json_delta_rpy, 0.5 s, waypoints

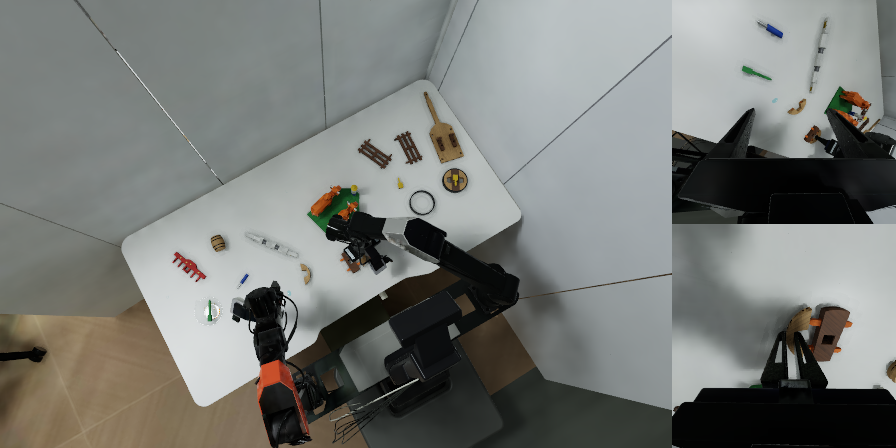R 287 -34 14, -16 -1 -99, -16 99 2, 8. L 277 271 148, 49 -9 -87, 66 -61 44, 90. Camera 119 148 1462, 20 -10 -98, -46 -89 0

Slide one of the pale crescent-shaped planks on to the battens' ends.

{"right": {"position": {"x": -0.5, "y": 11.4, "z": -0.1}, "rotation": {"roll": 0.0, "pitch": 0.0, "yaw": -0.4}, "grip": 0.00}, "left": {"position": {"x": 0.0, "y": -0.1, "z": -0.1}, "grip": 0.96}}
